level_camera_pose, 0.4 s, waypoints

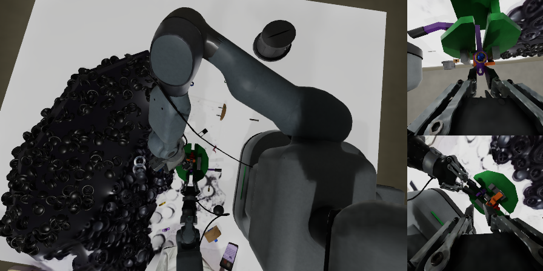R -66 921 -35, 24 93 -28, -60 37 71, 23. L -61 995 -66, 1 47 88, -99 -9 6, 17. Camera 1187, 0 99 12, 100 0 0
R484730241524593472440537571023 L485749233501547588401491506017

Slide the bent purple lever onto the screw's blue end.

R484730241524593472441537572023 L485749234501548588401490506000
